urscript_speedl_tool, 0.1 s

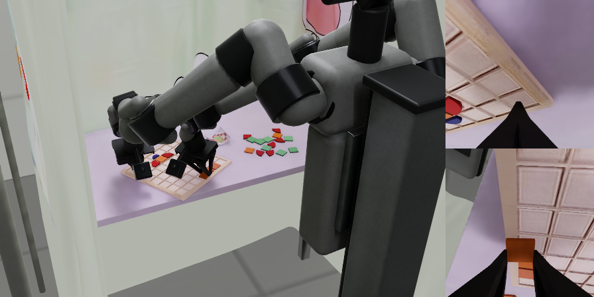R -47 842 1262, 26 95 15, -80 13 58, 24. L -249 849 1296, -14 93 33, -92 0 -39, 0. Camera 867, 0 52 85, 100 0 0

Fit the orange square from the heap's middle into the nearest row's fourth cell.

speedl(in_tool([0.004, -0.002, 0.003, 0.00, 0.00, 0.00]), a=5) # right
rq_move(202) # right
speedl(in_tool([-0.005, 0.000, 0.002, 0.00, 0.00, 0.00]), a=5) # left
rq_move(255) # left
